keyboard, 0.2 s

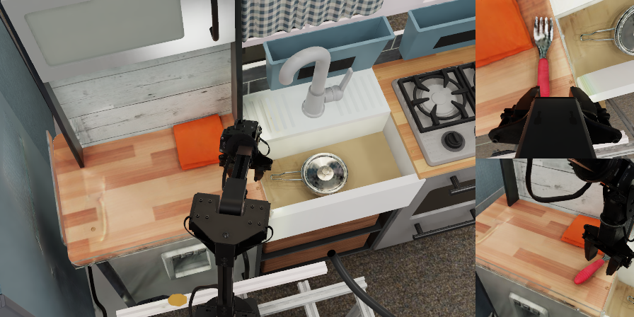R 13 1045 488, -1 100 -2, 100 1 -9, 37. Camera 1100, 0 90 44, 100 0 0

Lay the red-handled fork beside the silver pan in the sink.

> a7 f4 s2 e2 z3
